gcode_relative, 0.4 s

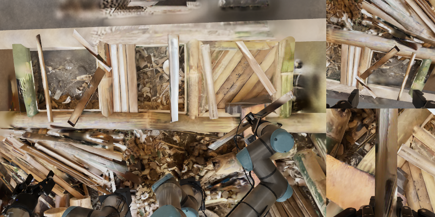R 367 -585 280, 10 13 -99, 90 42 15, 35. L 372 272 596, 49 0 -87, 0 100 0, 87. Camera 586 -403 1446, -7 17 -98, -21 -97 -15

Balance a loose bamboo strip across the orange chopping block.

T1 G91 G1 X-105.4 Y-14.8 Z2.7 A0.7 B-1.7 C-10.8 S0.2
